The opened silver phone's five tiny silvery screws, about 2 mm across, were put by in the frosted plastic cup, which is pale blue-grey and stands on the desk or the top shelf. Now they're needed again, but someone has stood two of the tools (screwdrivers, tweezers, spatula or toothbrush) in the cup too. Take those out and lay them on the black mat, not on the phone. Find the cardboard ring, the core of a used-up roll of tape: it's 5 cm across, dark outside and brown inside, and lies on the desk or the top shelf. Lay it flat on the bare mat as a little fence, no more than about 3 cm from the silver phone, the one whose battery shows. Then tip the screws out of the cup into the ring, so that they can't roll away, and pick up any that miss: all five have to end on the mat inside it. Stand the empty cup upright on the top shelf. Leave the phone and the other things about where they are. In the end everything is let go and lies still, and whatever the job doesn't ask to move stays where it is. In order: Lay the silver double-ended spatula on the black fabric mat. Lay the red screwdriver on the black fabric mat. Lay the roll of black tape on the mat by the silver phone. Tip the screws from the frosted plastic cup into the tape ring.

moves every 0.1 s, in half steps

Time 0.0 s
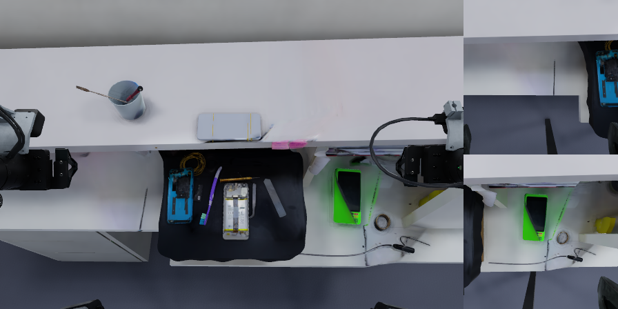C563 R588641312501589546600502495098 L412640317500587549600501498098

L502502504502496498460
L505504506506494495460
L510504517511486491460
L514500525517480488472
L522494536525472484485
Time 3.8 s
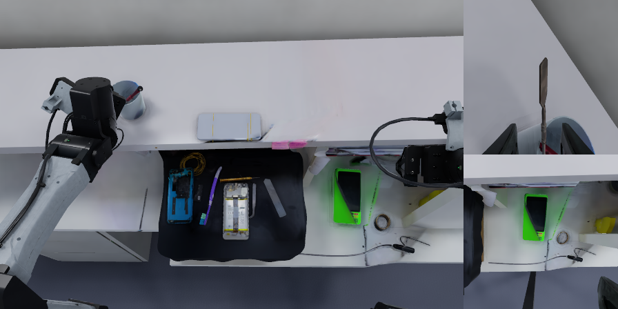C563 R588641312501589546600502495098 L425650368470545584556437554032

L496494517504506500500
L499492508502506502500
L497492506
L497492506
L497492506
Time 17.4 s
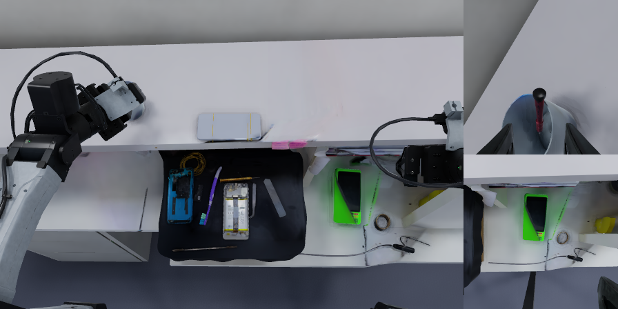C563 R588641312501589546600502495098 L442646360533552579553559440037

hold
L503508512
L511516525
L513524533
L513526531
L514520525
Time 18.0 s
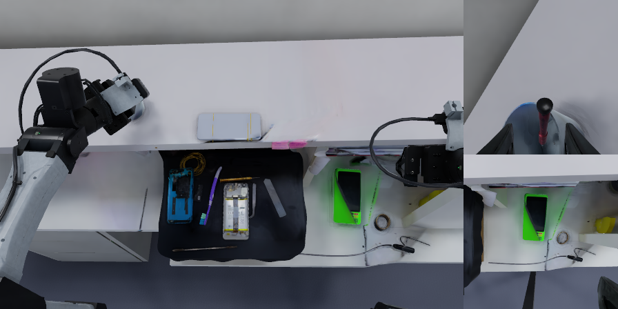C563 R588641312501589546600502495098 L442649365533552579554559440037

L516512519
L514508515
L511508513
L509510513
L511512513
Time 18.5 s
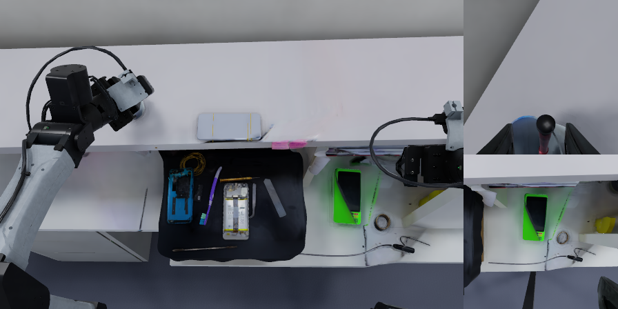C563 R588641312501589546600502495098 L444651369533551579554559440037

L511512513
L509510509
L507506505
L506502501
L506500501
L506502501
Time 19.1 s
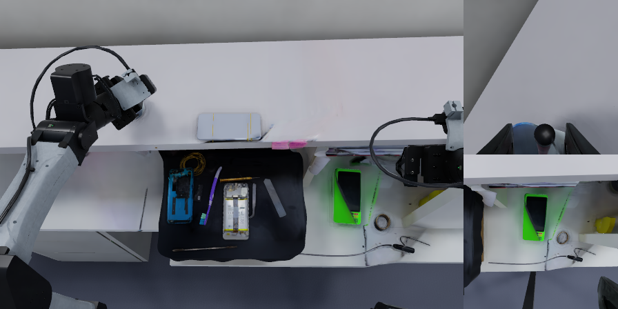C563 R588641312501589546600502495098 L445652370533551579554559439037

L504502502
L502504500
hold
hold
hold
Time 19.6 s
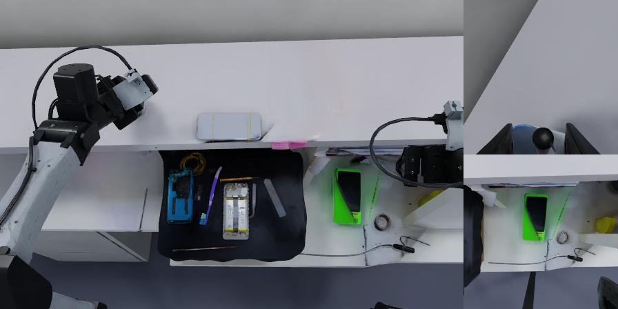C563 R588641312501589546600502495098 L445652370532552580554559440037

hold
hold
L502502500500500500493
L502502500500500500493
L502502498498500500486
L500502498498500500486
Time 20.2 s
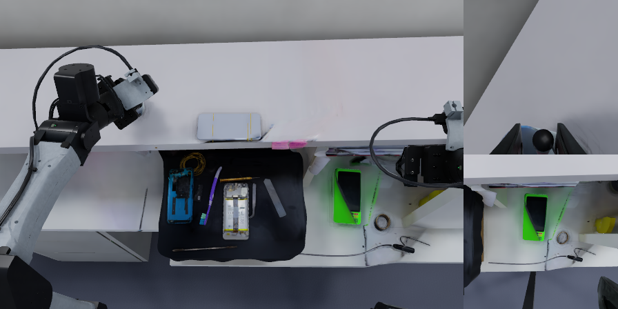C563 R588641312501589546600502495098 L445652370532551580553560440022

L500502498498500500486
L500502498498500500489
L500502498500500500491
L500502500500500500493
L500502500498500500493
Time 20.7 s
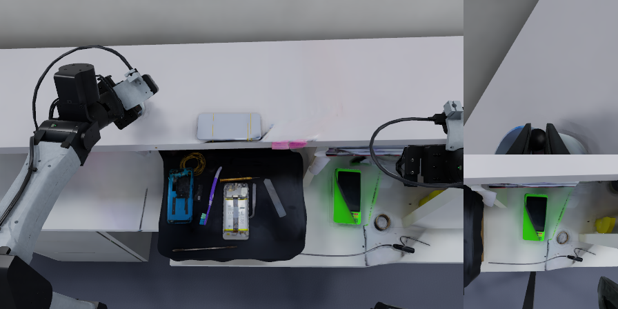C563 R588641312501589546600502495098 L445652370532551580553560440011

L500502498498500500495
hold
L504484500502500500490
L506466499
L510464497
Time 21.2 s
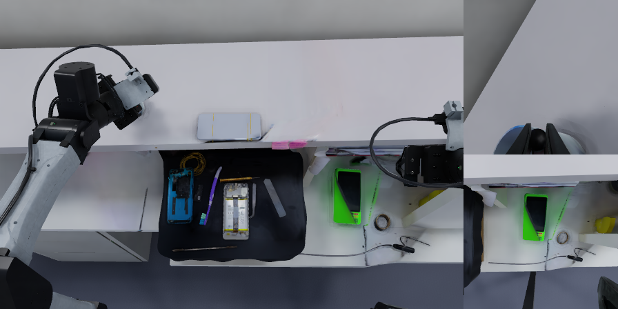C563 R588641312501589546600502495098 L446651370532553579553559439011

L510464499504500500490
L506480497
L502484500
L500486502
L500486502
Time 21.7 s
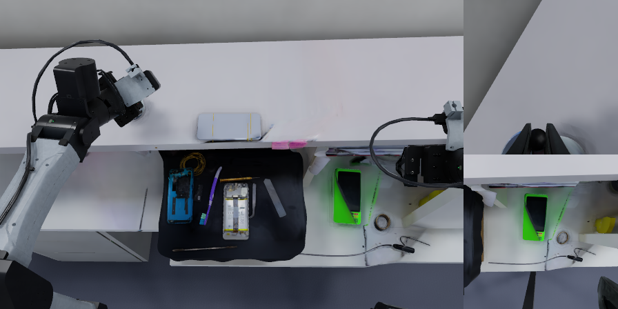C563 R588641312501589546600502495098 L447649369532553579553559439011

L500488500
L500488500
L500490500
L500490500
L500494500
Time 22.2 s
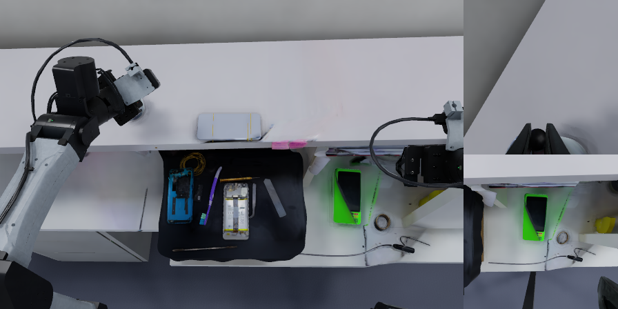C563 R588641312501589546600502495098 L447648370532552579553559440011

hold
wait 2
L504480500
L508464499
L518442498
L526436497
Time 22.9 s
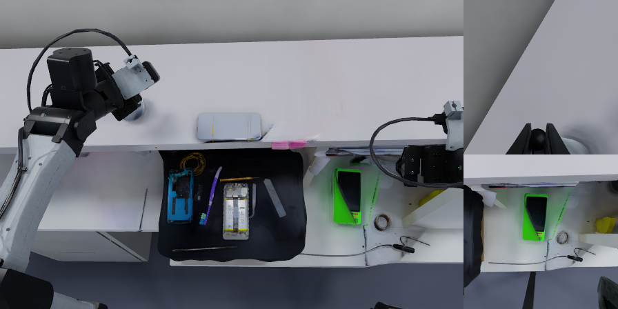C563 R588641312501589546600502495098 L449640368532551579553560440011

L535420491
L539408486496498502490
L535448442489500509490
L527492405486502517490
L518536380478504524490
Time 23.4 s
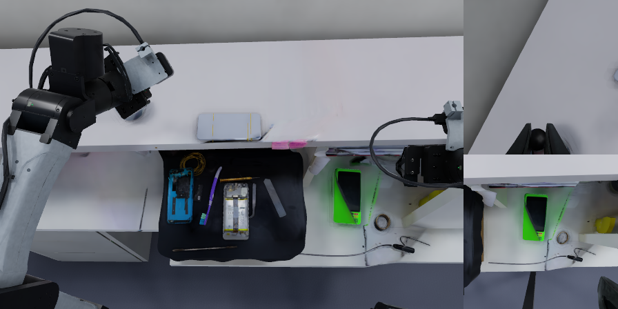C563 R588641312501589546600502495098 L459629356532560573547557432011

L511540370478504526490
L510558378477504528490
L513576388473504533490
L517604404467502537490
L520620416466502540490
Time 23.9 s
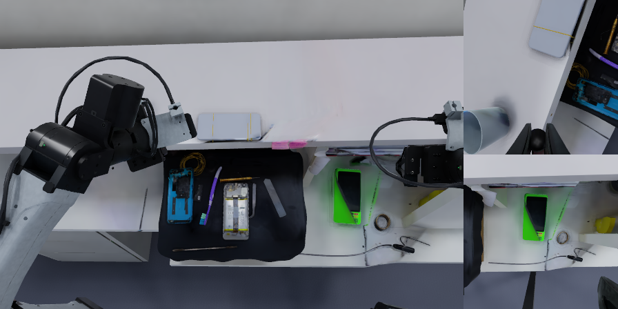C563 R588641312501589546600502495098 L465641330523579557530550418011

L519632426466502540490
L517636432464502540490
L518644438462502542490
L520648442462502542490
L521646444462504542490
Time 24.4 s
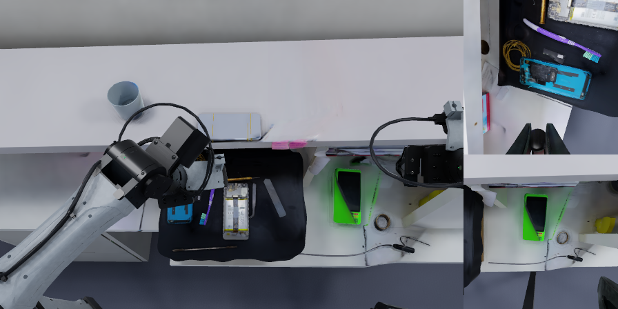C563 R588641312501589546600502495098 L472665315504594535513534407011

L519640446464504540490
L519640448464504540490
L519644446464506542490
L519642446464506540490
L517636446464506538490
